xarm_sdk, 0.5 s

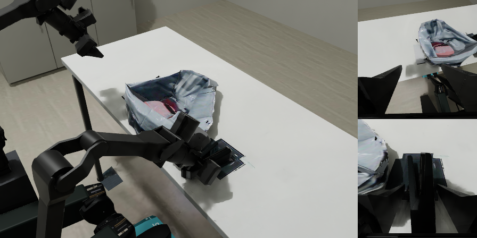R 508 -192 24, 70 3 -71, 5 -100 0, 68. L 420 282 221, 62 -14 -77, -20 -98 1, 86. Camera 58 -688 742, 45 62 -64, 81 -59 0
right.set_servo_cartesian([507.8, -192.4, 24.3, 179.9, -44.8, 2.8])
right.set_gripper_position(675)
left.set_servo_cartesian([420.4, 281.8, 220.8, 179.1, -39.7, -11.0])
left.set_gripper_position(850)

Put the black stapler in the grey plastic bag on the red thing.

right.set_servo_cartesian([509.0, -193.5, 22.2, 179.6, -44.1, 3.3])
right.set_gripper_position(661)
left.set_servo_cartesian([420.4, 282.0, 220.8, 179.2, -39.6, -11.0])
